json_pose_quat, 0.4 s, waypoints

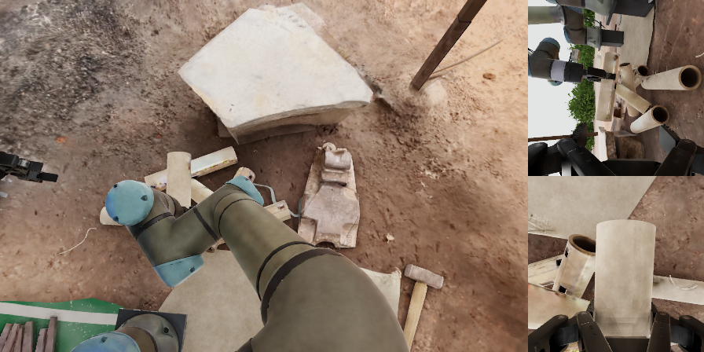R 313 211 -16, 13 3 -99, -15 99 1, 59. L 389 553 35, -3 -98 -21, 0 21 -98, 88. Camera 161 -45 796, 33 5 -94, 8 -100 -2
{"right": {"position": [0.313, 0.211, -0.016], "rotation": [0.066, -0.073, 0.995, 0.012], "gripper": 0.059}, "left": {"position": [0.389, 0.553, 0.035], "rotation": [0.011, -0.010, -0.779, 0.627], "gripper": 0.088}}

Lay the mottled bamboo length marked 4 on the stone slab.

{"right": {"position": [0.362, 0.166, 0.098], "rotation": [0.070, 0.030, 0.959, 0.272], "gripper": 0.019}, "left": {"position": [0.389, 0.553, 0.036], "rotation": [0.011, -0.012, -0.776, 0.630]}}
